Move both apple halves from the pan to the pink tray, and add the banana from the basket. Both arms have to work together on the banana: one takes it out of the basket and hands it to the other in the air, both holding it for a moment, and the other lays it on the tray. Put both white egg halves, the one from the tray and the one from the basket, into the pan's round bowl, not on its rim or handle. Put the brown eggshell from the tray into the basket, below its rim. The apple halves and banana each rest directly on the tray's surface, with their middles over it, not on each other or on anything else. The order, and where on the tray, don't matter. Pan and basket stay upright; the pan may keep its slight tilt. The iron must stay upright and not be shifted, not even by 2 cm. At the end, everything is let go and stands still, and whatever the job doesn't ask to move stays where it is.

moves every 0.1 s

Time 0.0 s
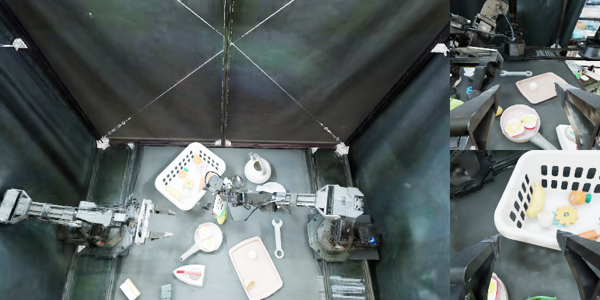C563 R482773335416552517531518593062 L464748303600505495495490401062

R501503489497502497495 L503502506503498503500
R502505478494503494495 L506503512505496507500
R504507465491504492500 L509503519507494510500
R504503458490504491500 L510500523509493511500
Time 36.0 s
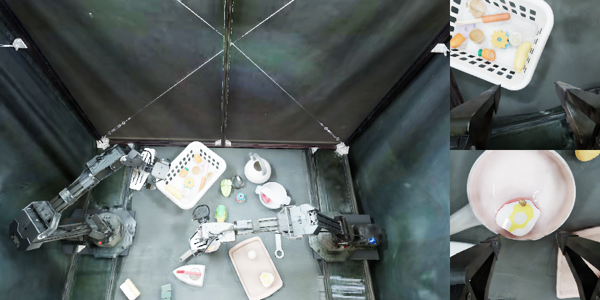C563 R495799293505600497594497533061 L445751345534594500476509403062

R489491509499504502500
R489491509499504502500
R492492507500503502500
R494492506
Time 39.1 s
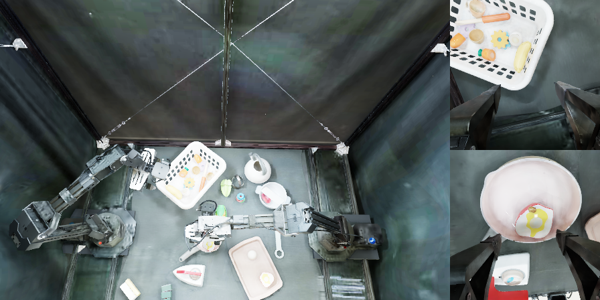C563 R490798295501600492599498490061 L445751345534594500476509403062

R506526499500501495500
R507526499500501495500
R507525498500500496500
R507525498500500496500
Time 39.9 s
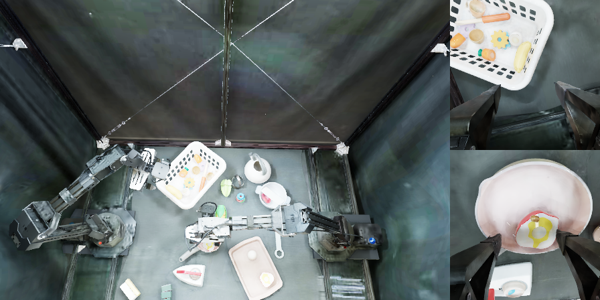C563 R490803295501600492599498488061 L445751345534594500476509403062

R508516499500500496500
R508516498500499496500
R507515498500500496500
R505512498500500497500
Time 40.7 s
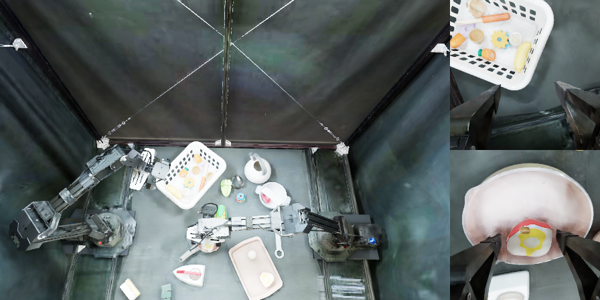C563 R491807295505600492599494488061 L445751345534594500476509403062

hold
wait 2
R500500499500499499494
R500500498499499499494
R499499499499500500488
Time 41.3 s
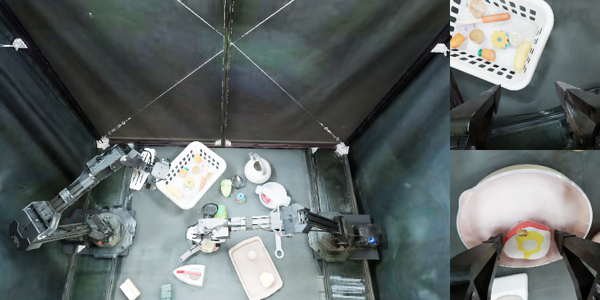C563 R492808295506599492599493488054 L445751345534594500476509403062

R498497500500500501488
R497497499500499501488
R498497500500499501488
R499497500500500501494
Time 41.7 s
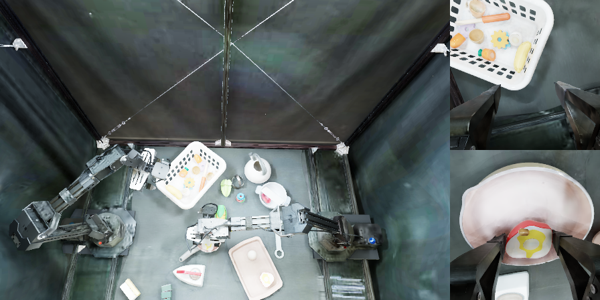C563 R492808295505599491599494488049 L445751345534594500476509403062

R500499500500500500494
R500499501500500500494
R500500500500500500504
R499498501
hold
R500487500
R500474501
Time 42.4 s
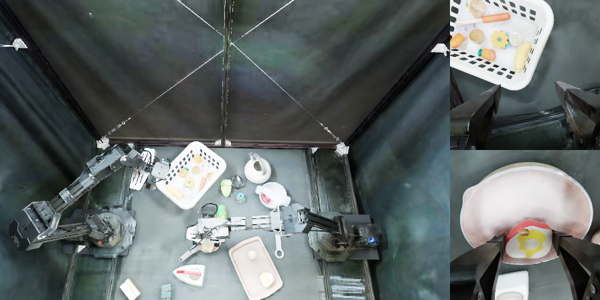C563 R492807295506599491599493488049 L445751345534594500476509403062

R513465494500497501500
R525458486500495502500
R533471479500494502500
R537489474500493500500
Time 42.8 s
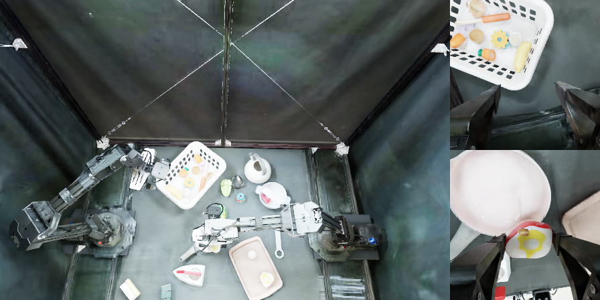C563 R498796292505599492600494492049 L445751345534594500476509403062

R537501476499493500500
R537504478499494500500
R537504478499494500500
R537505478500494500500
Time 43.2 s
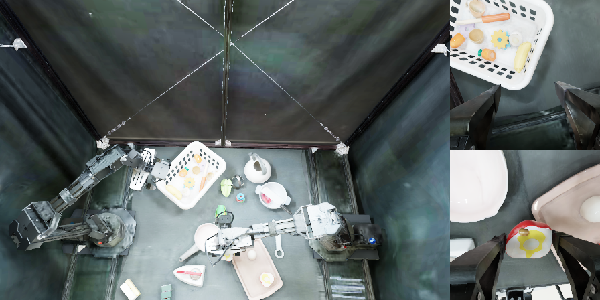C563 R510797284506599491600494500049 L445751345534594500476509403062

R537505477500494500500
R538506477500493499500
R538506478499494499500
R536507479499494499500
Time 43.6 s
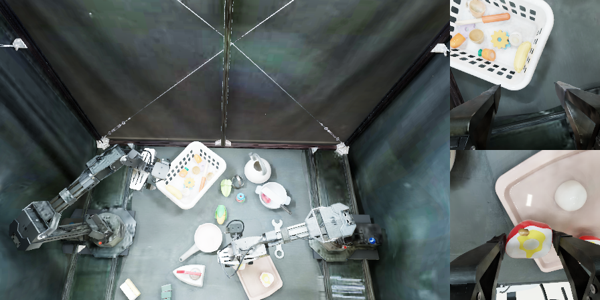C563 R524799275506599492599494509049 L445751345534594500476509403062

R532507482500495499500
R527506485500496499500
R523505488500497499500
R517509493
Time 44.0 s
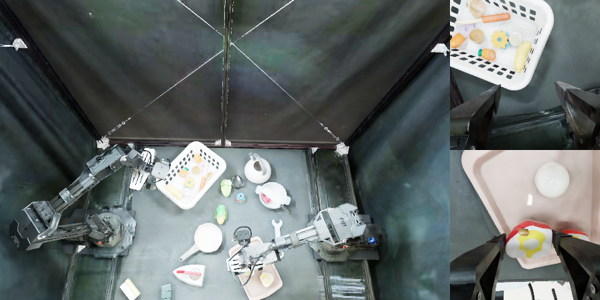C563 R531800270507599492599495514049 L445751345534594500476509403062

R512512495
R509514498
R507512498
R507513498
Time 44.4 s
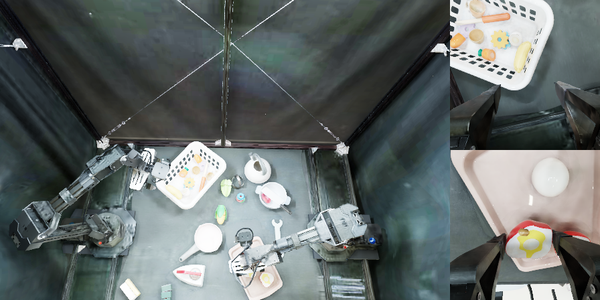C563 R533802269505599491599496515049 L445751345534594500476509403062

R507514499
R507516500
R507516500501500497500
R507514500501500497500
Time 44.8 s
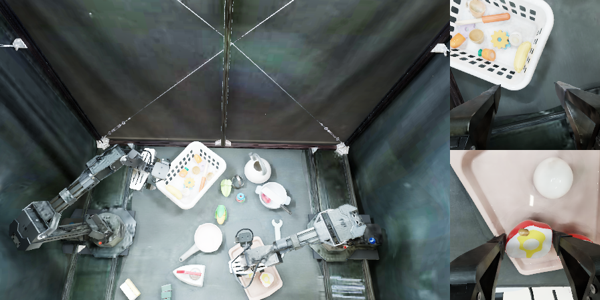C563 R533804269505600491599497515049 L445751345534594500476509403062

R508511499501500497500
R508510501501501497500
R508509501501501497500
R507509500500500497500
